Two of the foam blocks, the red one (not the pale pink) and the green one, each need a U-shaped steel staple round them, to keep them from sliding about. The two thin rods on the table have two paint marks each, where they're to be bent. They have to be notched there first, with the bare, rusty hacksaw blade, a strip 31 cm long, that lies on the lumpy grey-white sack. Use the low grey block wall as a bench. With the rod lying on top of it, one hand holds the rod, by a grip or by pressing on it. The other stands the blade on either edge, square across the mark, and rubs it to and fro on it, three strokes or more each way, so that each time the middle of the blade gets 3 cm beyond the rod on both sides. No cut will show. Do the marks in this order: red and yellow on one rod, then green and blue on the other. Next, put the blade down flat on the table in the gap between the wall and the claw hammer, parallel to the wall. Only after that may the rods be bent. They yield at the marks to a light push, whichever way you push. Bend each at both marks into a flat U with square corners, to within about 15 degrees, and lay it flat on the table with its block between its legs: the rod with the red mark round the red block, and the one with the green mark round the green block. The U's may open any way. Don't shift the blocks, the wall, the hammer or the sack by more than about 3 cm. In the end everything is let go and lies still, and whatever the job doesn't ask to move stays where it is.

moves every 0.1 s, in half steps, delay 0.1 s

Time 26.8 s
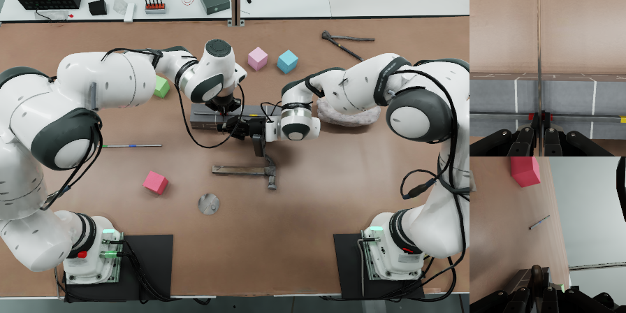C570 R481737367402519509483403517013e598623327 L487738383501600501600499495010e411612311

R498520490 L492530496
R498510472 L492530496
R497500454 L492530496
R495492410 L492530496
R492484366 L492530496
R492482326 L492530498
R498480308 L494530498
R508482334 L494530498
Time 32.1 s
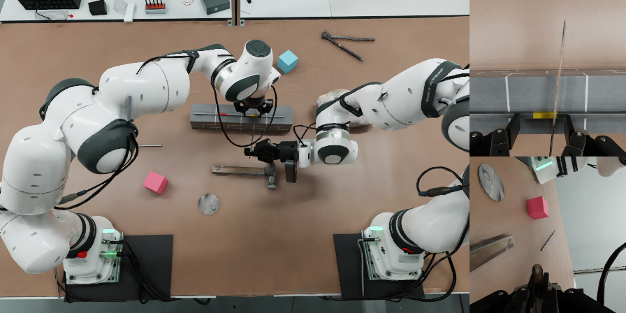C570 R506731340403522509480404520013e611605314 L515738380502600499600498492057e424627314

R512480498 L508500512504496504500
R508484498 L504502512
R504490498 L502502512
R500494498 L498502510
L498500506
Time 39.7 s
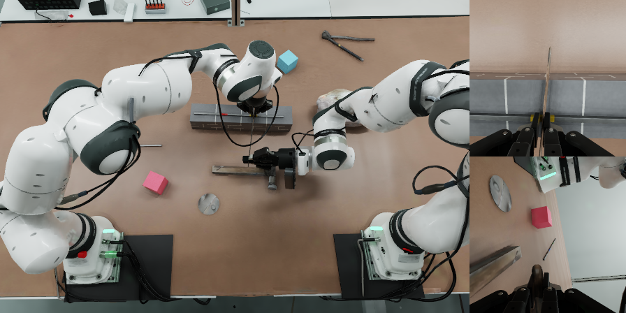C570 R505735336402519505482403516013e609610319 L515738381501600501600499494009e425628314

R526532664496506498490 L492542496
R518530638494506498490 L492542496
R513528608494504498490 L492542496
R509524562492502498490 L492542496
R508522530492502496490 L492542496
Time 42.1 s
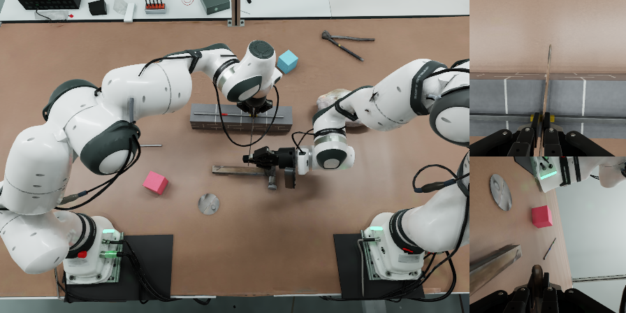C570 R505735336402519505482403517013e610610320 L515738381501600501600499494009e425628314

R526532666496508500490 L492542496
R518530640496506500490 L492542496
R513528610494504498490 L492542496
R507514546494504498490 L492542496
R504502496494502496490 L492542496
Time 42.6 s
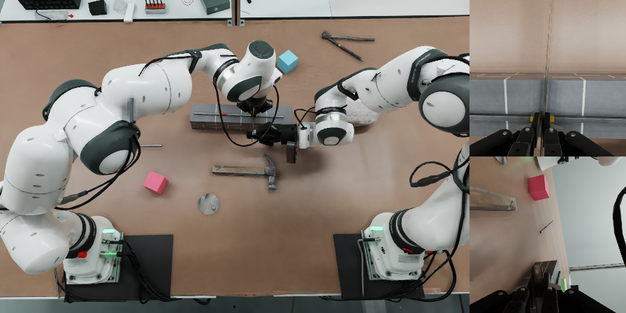C570 R509737361402518507483403516013e612614327 L515738381501600501600499494009e425628314

R503494432494502496490 L492542496
R499486388494502496490 L492542496
R500482348494502496490 L492542496
R504480324498500494490 L492542496
R510468344 L492542496
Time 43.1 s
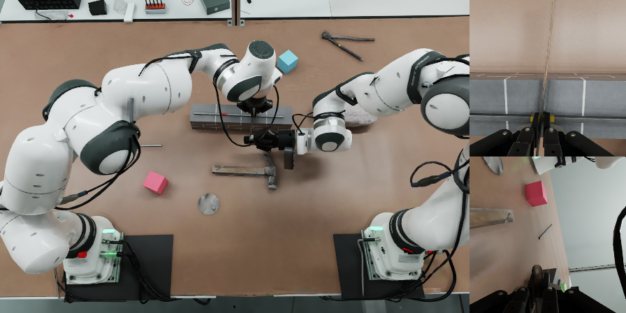C570 R506736351402517507484403518013e611613325 L515738381501600501600499494009e425628314

R515454374 L492542496
R521444426 L492542496
R524436468502506498490 L492542496
R524444496502508498490 L492542496
R522458506502508498490 L492542496
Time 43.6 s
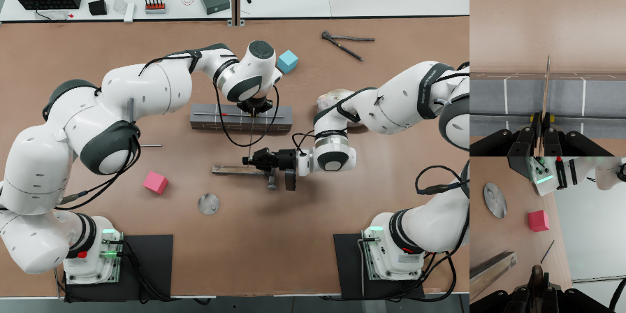C570 R505731332402519505482403519013e610606315 L515738381501600501600499494009e425628314

R520470504502506498490 L492542496
R518480502500506498490 L492542496
R516484500500506498490 L492542496
R516486500500506498490 L492542496
R514486500500506498490 L492542496
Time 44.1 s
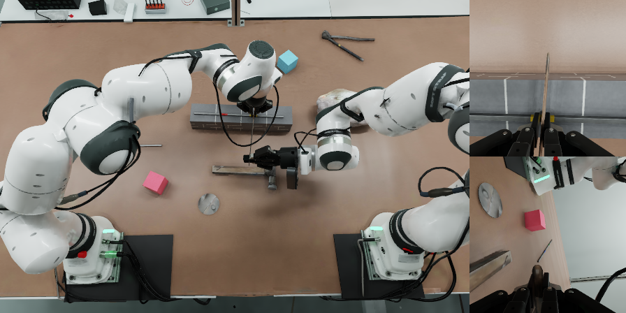C570 R505728332402519506482403518013e611603311 L515738381501600501600499494009e425628314

R512486500 L492542496
R508490500 L492542496
R504494500 L492542496
L492542496
R496500500 L492542496
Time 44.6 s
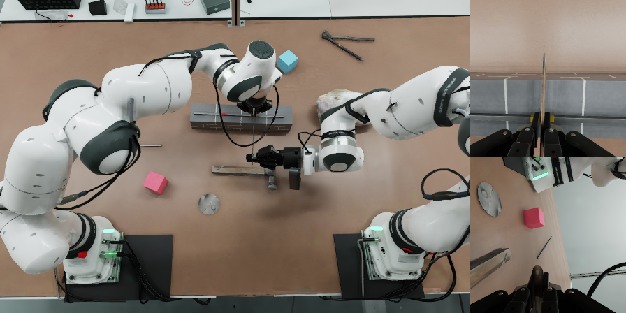C570 R508726332402520508482404519013e612601308 L515738381501600501600499494009e425628314

R494502500 L492542496
R494504500 L492542496
R494504500 L492542496
R494504500 L492542496
R494504500 L492542496
R494504500 L492542496
R494504502 L492542496
R494504502 L492542496
R494504502 L492542496
R494504502 L492542496
R496504502 L492542496
R496502502 L492542496
L492542496
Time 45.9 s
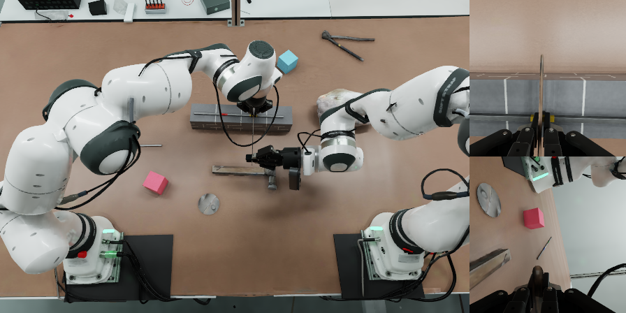C570 R507726332402520508482404519013e612601308 L515738381501600501600499494009e425628314

L492542496
L492542496
L492542496
L492542496
L492534496498500502540
L492526496498500502540
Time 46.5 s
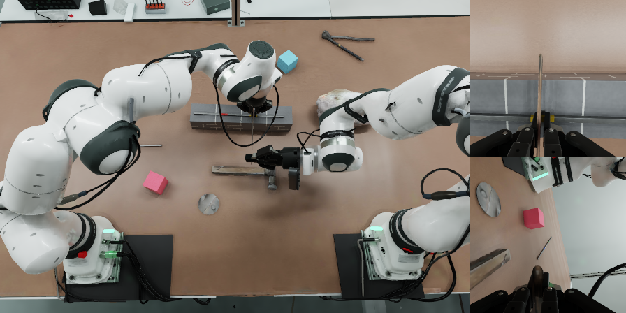C570 R507726332402520508482404519013e612602308 L515738381501600501600499494009e425628314

L492506496498500502540
L492484498498500502540
L492460498498500502534
L490436498498500502521
L482420498498508500509
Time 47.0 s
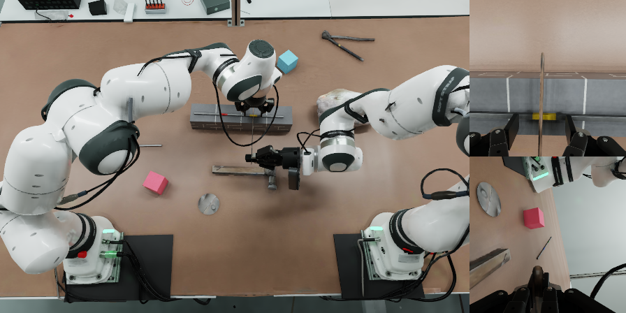C570 R507726332402520508482403519013e612602308 L515736381500600501600500494064e424626313

L472414496498516500500
L448420491498524500500
L426428487498528500500
R506496502502500500490 L394450479496542500482
R512494506504500500490 L370466470496554500482
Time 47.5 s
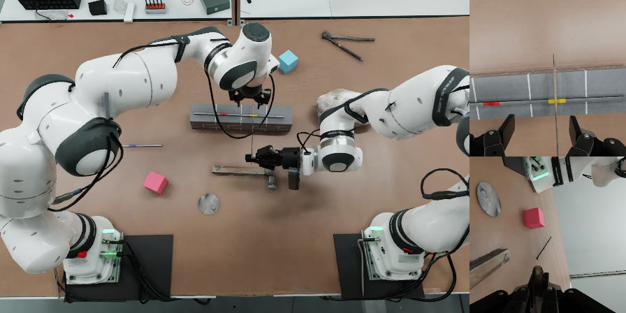C570 R507726332402520508482403519013e612601308 L508721381500600501599501485068e418617310

R524484512510500500490 L346490464498558500483
R538476518516500500490 L332506460498558498500
R552464525520500500490 L321518456500558498500
R566456525524498500490 L317522454500560498500
R566454519522498500490 L317522452500560496500
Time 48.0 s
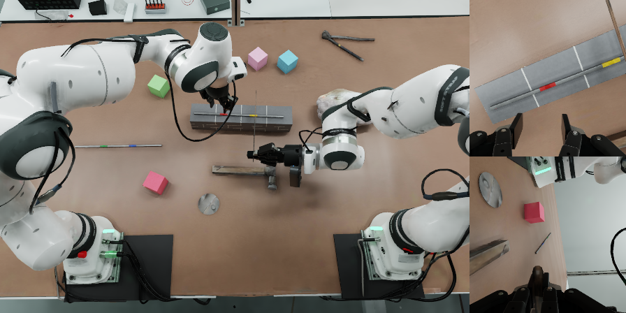C570 R509725336403520510481403512013e613601307 L479721377498600499588501452050e402603303

R564456511520496500490 L319520454502558496500
R552464501514496500490 L323518454502558494500
R540470494510496500490 L327518456502556494500
R530478490508496502490 L326516458500556494500
R524484490504496502490 L328514462500556494500
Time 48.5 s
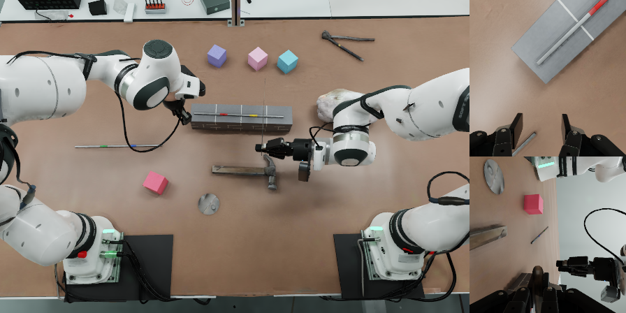C570 R516720340403520513480402503013e617597301 L444727370497600499565501424050e387594291

R522488490 L330514464500556492500
R522490492 L332512466502554492500
R520490492 L334514468502554492500
R520490492 L336516468502556492500
R520490494 L344524474504562494500
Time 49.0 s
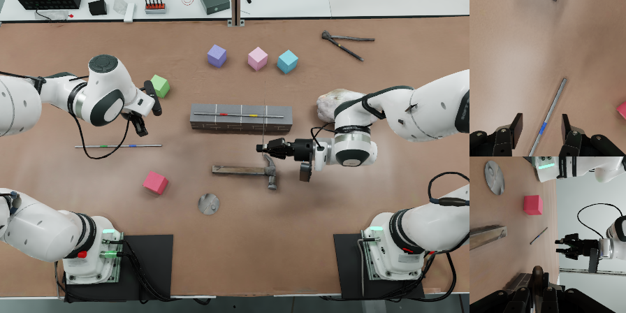C570 R516720339403520512481402502013e617597300 L409733363498600498534499406050e375590281

R514490496 L352534478504570494500
R508492496 L376552487506552496500
R500494498 L396568493506532498500
R498498498 L428580501506516500500
R496500498 L450592509504510502500
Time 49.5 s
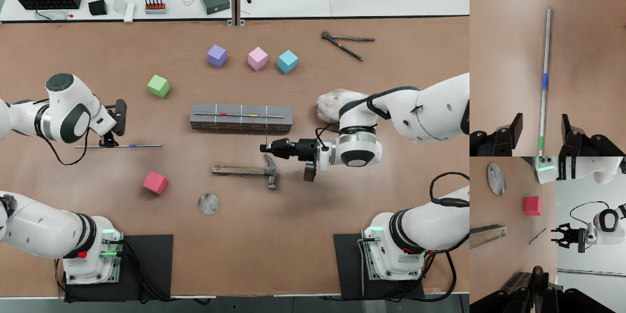C570 R519719339403519512481402501013e618596298 L384742357502600499504499400050e370590279

R496502498 L470588518502506504500
R496502498 L480580522
R496502498 L488560524
R496502498 L494540528
R496502498 L500522532
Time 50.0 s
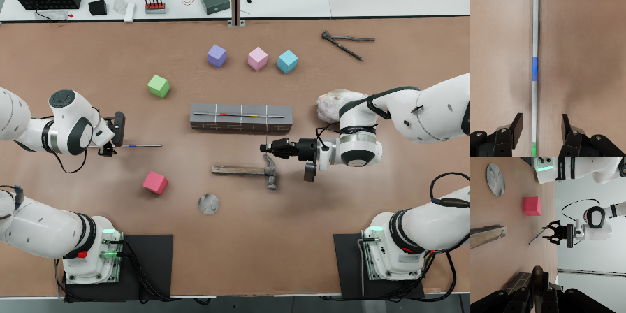C570 R519718339402519512481402501013e618596298 L379755354500600500502500400050e373592291

R496502498 L504510532
R496502500 L504506530
R496502500 L502504528
R496502500 L502506528
R496502502 L502506528
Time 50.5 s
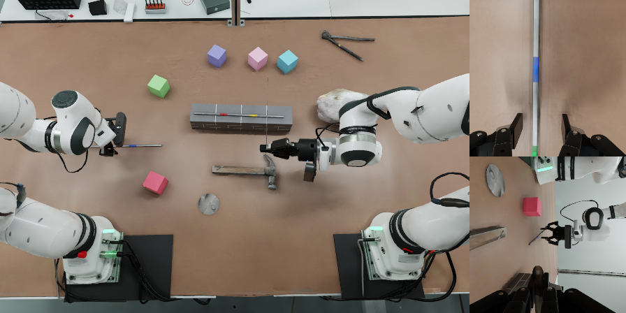C570 R519718338402519511481402502012e618596298 L379756355500600500501500400050e375593295

R496502502 L502506524
R498502502 L500508516
R498502502 L498506508
R498502502 L496504502
R498502502
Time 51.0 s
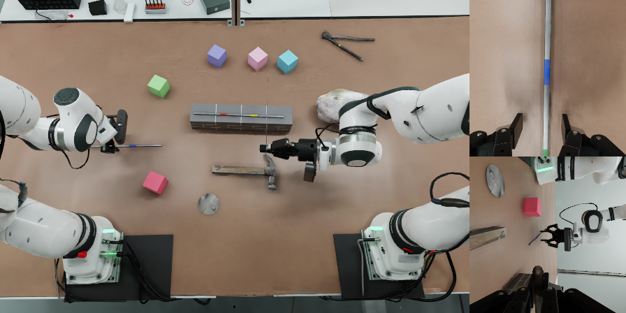C570 R519718338402519511481402502012e618596298 L379757358500600500501500400050e376594297

R498502502 L498496498
R498502502 L500496498
R498502502 L500496498
R498502502 L500496498
R498504502 L500496498
R498504500 L500496498
R498504500 L500496498
R500504500 L500496498
L500496498
L502496498
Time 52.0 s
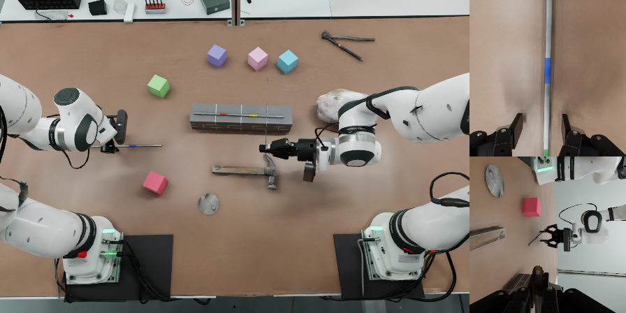C570 R518718338402519511481402502012e618596298 L379757358500600500501500400050e376595298

L502496498
L502496498
L500496498
L500496498
L500496498
L500498496
L500498496
L500500496
hold
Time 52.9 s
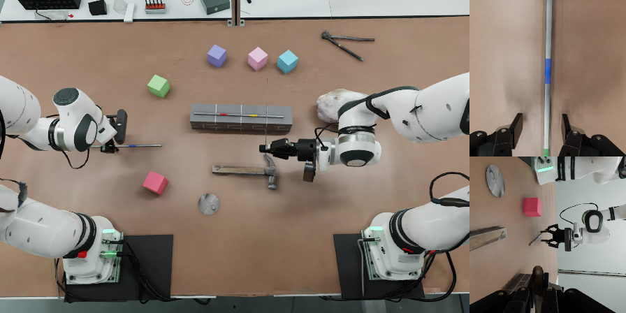C570 R518719338402519511481402502012e618596298 L379757358500600501501501400050e376594297

hold
hold
hold
L500500500498500500460
L500500500498500500460
L500500500498500500460
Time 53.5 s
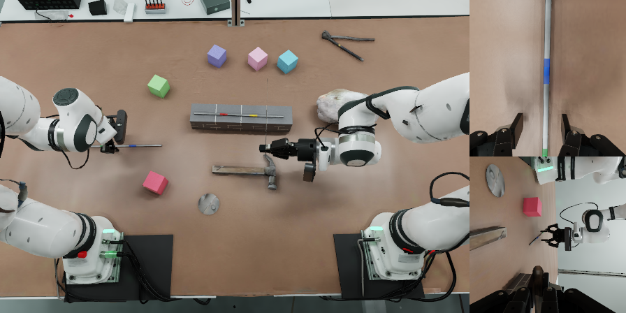C570 R519719338402519511481402502012e618596298 L379757358500600501501501400042e376594297

L500500500498500500467
L500500502500500500482
L500500502500500500491
L500498504500500500494
L500500504500500500494
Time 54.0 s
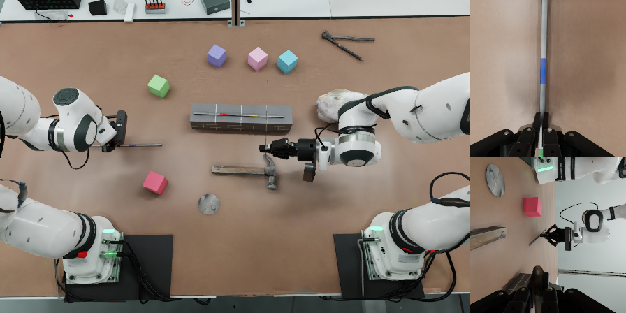C570 R519719339402519511481402502012e618596298 L379757358500600500501500400007e376594297

L500500504500500500494
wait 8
L502496498
L502490496
L506478494
L510464494
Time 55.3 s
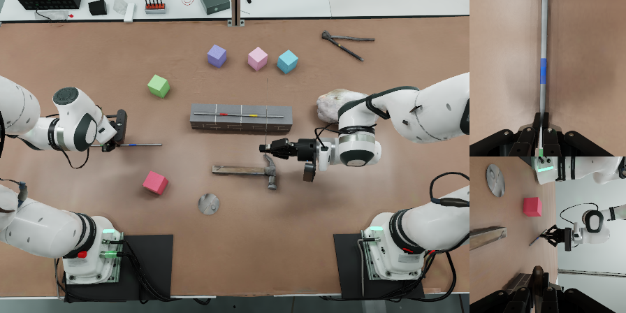C570 R519719338402519511481402502012e618596298 L379757358500600500501500400007e375594296

L516438496
L520416498
L532392502
L544376507504500502494
L572376515
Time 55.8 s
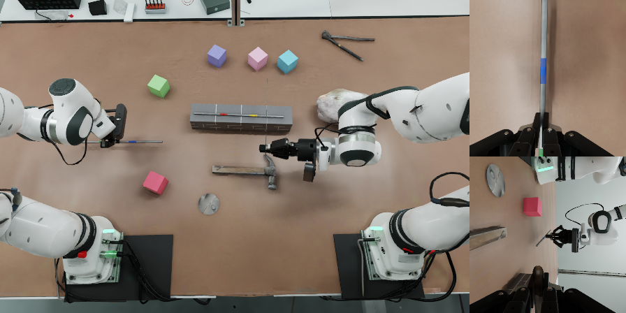C570 R519719338402519511481402502012e618596298 L383746358501600498500498400007e372591285

L594382521
L622412529504500504494
L642440536
L660472542
L673494548500498504494
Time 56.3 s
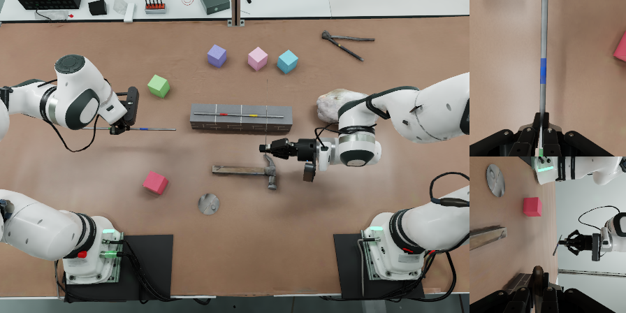C570 R519719338402519511481402502012e618596298 L402726362501600501497501400007e370590271

L681512554
L683524558496496504494
L687530562496496504494
L687530564496496504494
L687530564496494502494
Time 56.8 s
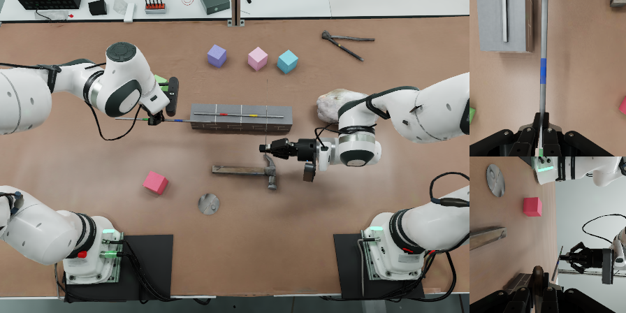C570 R519719338402519511481402502012e618596298 L435723369501600502495502400007e380591283

L687528564496494502494
L687528564496494504494
L689526564498496504494
L685530566500496506494
L681534568502496506494
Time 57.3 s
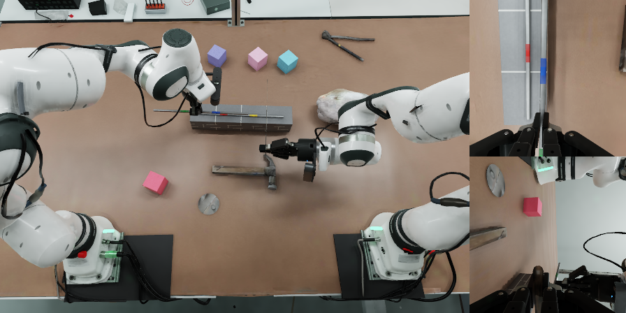C570 R519719338402519511481402502013e618596298 L469723377503600499494499400007e395599299

L663546566502496508494
L645556566504496508494
L613572557506496508494
L585584551506494508494
L554584541506494510494
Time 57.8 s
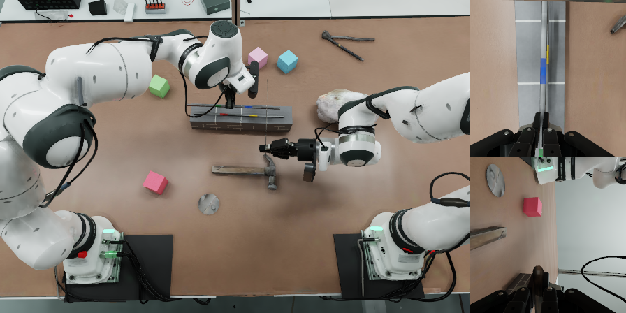C570 R519719338402519511481402502013e618596298 L496726384504600497493497400007e410612312

L532580532506494510494
L516564526508494510494
L508550520508494508494
L504536518510496508494
L504528516510496508494
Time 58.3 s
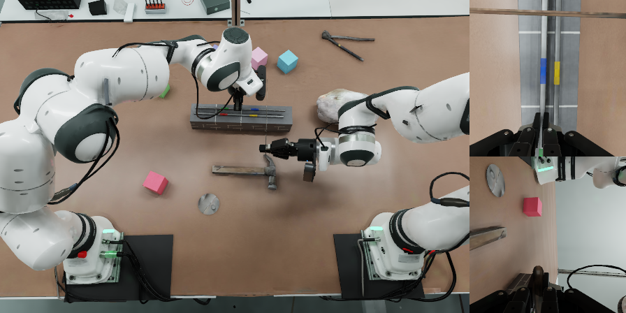C570 R519719338402519511481402502013e618596298 L501735387503600496493496400007e416620317

L504524516510496508494
L504526514510496508494
L502526514510496508494
L502528514510496508494
L504526512508496506494
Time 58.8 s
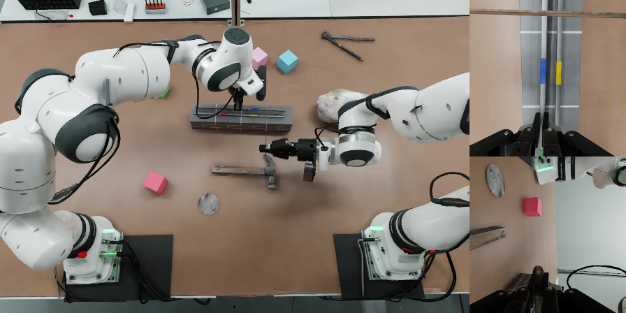C570 R519719338402519511481402502013e618596298 L501735387502600497494497400007e416621317

L504520512506496504494
L504512510
L500504510
L498498506
L496498502
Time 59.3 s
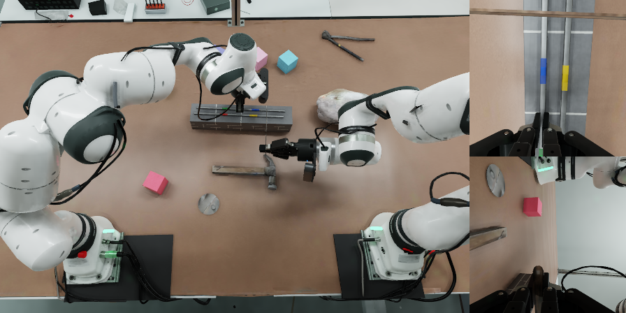C570 R519719338402519511481402502013e618596298 L502739389500600500495500400007e418623317

L496498498
L498498496
L498498496
L498498496
L498498496
L498498496
L498498496
L498498496
L498498496
L498498496
L498498498
L498498498
L498498498
L498500498
L498502498
L498504498
L498504498
L498504498500500500514
L496504498498500500514
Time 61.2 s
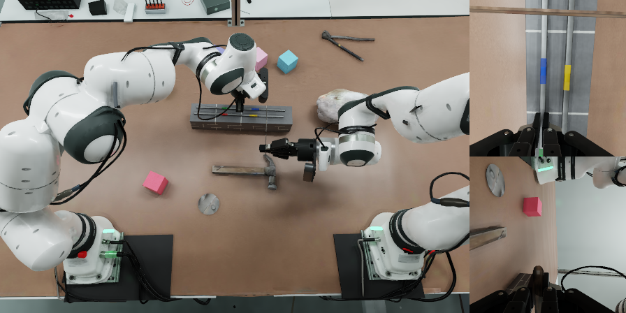C570 R519719339402519511481402502013e618596298 L502739389500600500495500400007e418623317

L496504498498500500514
L498504498
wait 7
L502492498
L502486498
L502468498
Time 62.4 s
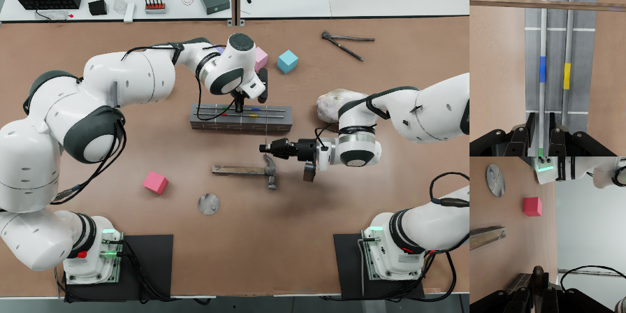C570 R519719338402519511481402502013e618596298 L502739389500600500496500400020e418623317

L500450498
R492502502498500500490 L498434498500464500500
R486504504494500500490 L496422498498428500500
R462510510482500502490 L494426496498402500500
R440518515470500502490 L492432496498392500500
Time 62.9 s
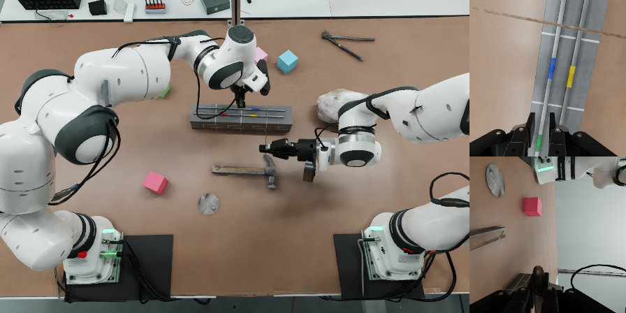C570 R518719338402519511481402502013e618596299 L501730389500600501516501401020e416620316

R402526527462500502490 L488446494498390500540
R370538534458498500490 L484456494496388500540
R350542538468498500490 L472470494496388500540
R341546542478500500490 L462480494496388500540
R358546540486500498490 L456496493496384500532
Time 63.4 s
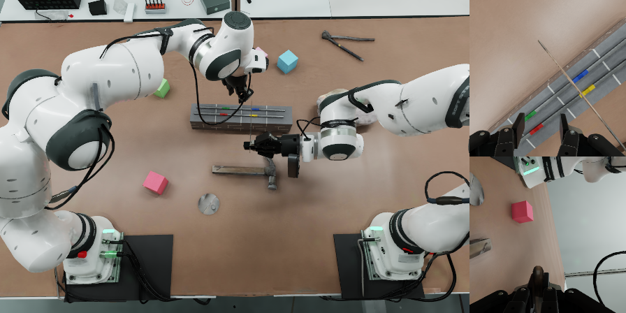C570 R503718341402519507483403518013e613599304 L498721390500600501577501436052e415616312

R376548539488502498490 L452508489496382498520
R406546535492502498490 L460528490498410498508
R430542533494502498490 L468546490500440498500
R454540527496502496490 L482562490500468498500
R470538526 L492572490498484496500
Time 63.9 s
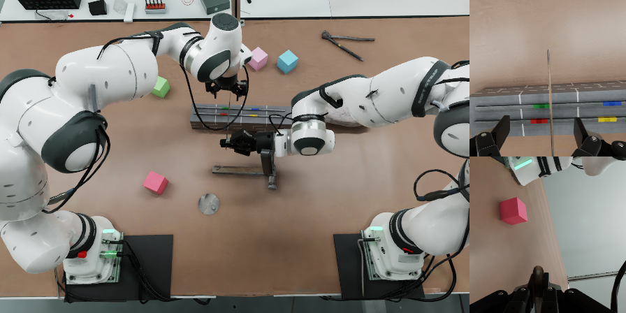C570 R485721344402518506483404522013e606607314 L489726391498600500599502489078e414614310

R480534522 L502566492498492496500
R486530518 L508562498500494496500
R488528516 L512546504
R488528516 L514532506
R488524514 L514518506500496498478
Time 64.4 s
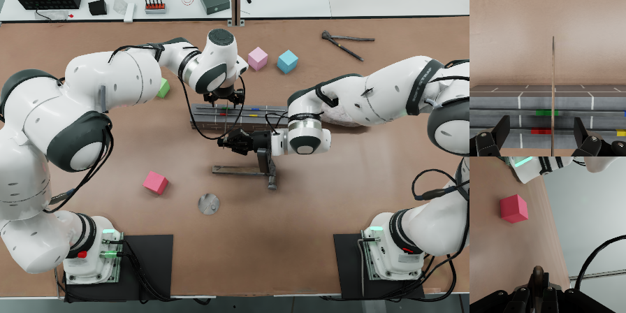C570 R483722346402520506482404523013e605609316 L487736389499600500600501493078e415615311

R490518510 L514508506500496498478
R494512506 L514506506500496498479
R498504502 L514504506500496498495
L514504506
R504492500 L514504506
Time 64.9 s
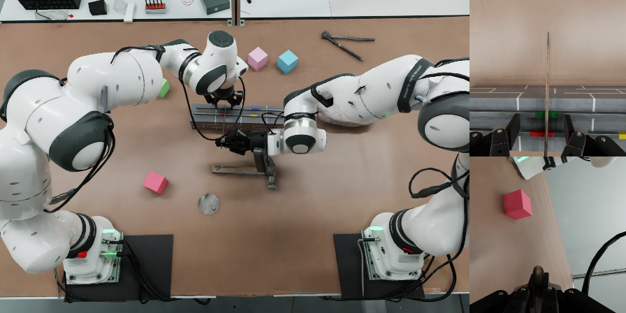C570 R481726347402520507482405524013e603612319 L487737389499600500600501493057e415616311

R506492500 L512504506
R506492500 L510504506
R508492502 L506504504
R506494500 L502502504
R506494498
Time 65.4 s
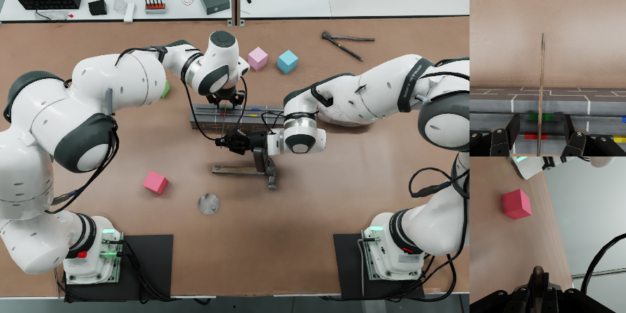C570 R481726347402520507482405524013e603612319 L489738389500600500600500494057e417617311

R506494496
R504496494
R506496494
R506500494 L498498496
R506500494 L498498496
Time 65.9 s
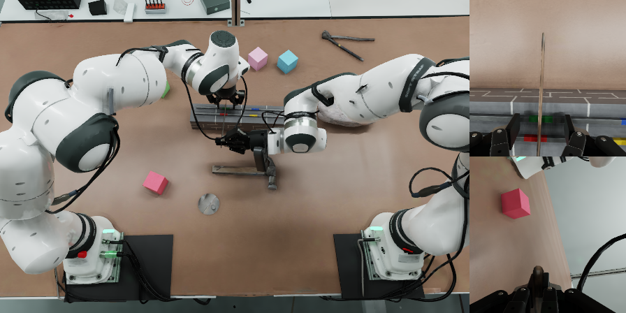C570 R481725348402520507482404523013e604612319 L489738390500600500600500495057e417617311

R504500496 L498498496
L498498496
L498498496
L498498496
L498498496
L498498496
L498498496
L498498496
L498498496
L498498496
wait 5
R498502502 L498498500500500500460
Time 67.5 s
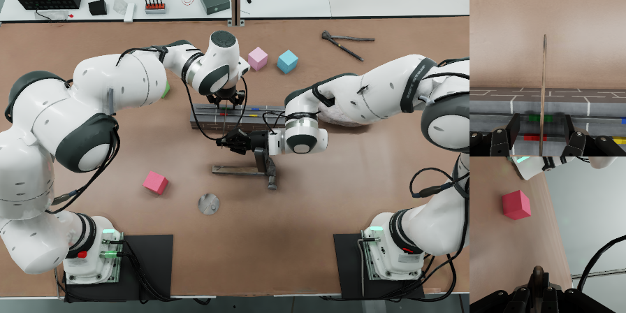C570 R481725347402520507482404523013e604611318 L489738390500600500600500494057e417617311

R498502504 L498500500500500500460
R496508506 L496506498500500500460
R496514506 L496512498500500500469
R494524506 L496518498500500500484
R492536504 L496524498500500500494
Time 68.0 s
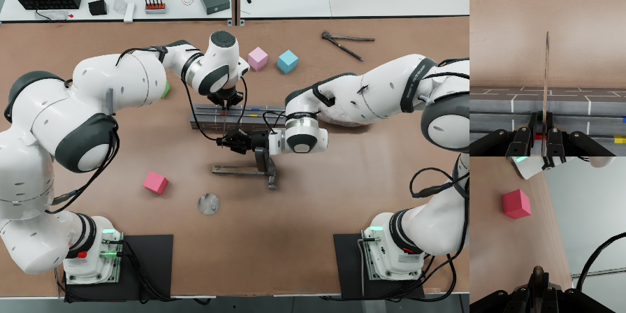C570 R482725347402520507482405524013e604611319 L489738389499600500600501494013e417617311

R492544502 L494528498
R492552502 L492534496
R490552502 L492538496
R488548502 L492540496
R488544526 L492540496
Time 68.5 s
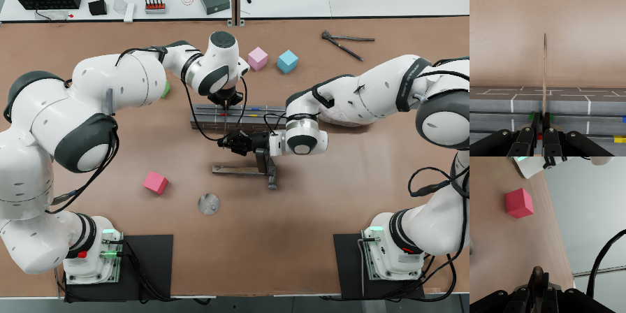C570 R482729348402520508483405525013e603613321 L489738389500600500600500494009e417617311

R489546550 L492540496
R493554592 L492540496
R494560628 L492540496
R494556628 L492540496
R493552616 L492540496
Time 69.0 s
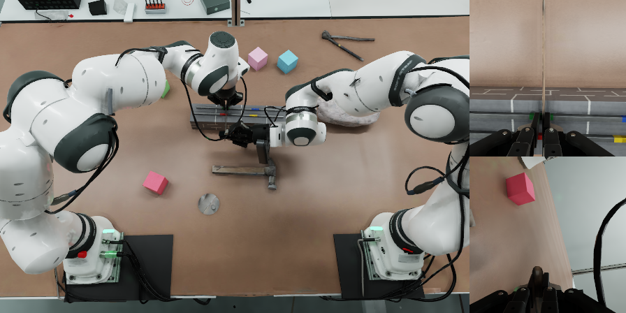C570 R484732360402519507483404523013e603618325 L489738389500600500600500494009e417616311

R487534554 L492540496
R484516500 L492540496
R481502434 L492540496
R481490388 L492540496
R486488358 L492540496
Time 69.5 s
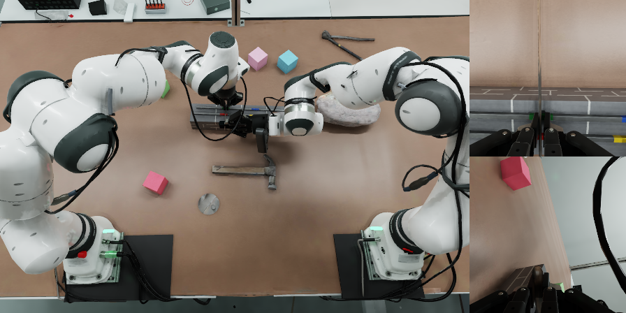C570 R483734367402517508485404525013e603622329 L489738389500600500600500494009e417616311

R490486336502498494490 L492540496
R494488356504498494490 L492540496
R499492384504498494490 L492540496
R507506450504498496490 L492540496
R510524504 L492540496
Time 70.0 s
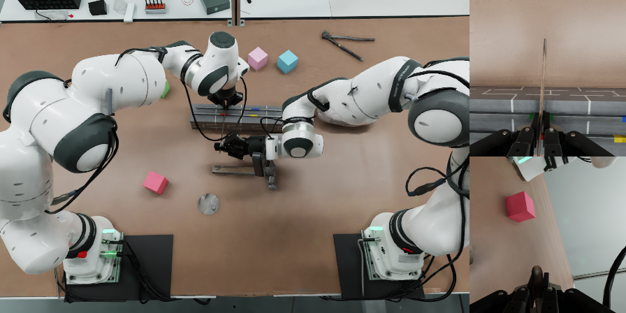C570 R480730344402519506484405525013e601616323 L489738389500600500600500494009e417616311

R511536566 L492540496
R511544608 L492540496
R506548636 L492540496
R502550652 L492540496
R496550628 L492540496
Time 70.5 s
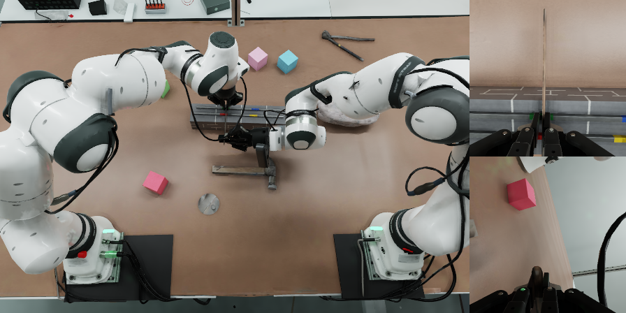C570 R483732356402519507483404524013e602617324 L489738389500600500600500494009e417616311

R493548600 L492540496
R486532538 L492540496
R484514490 L492540496
R481498430500496494490 L492540496
R481488388500498494490 L492540496
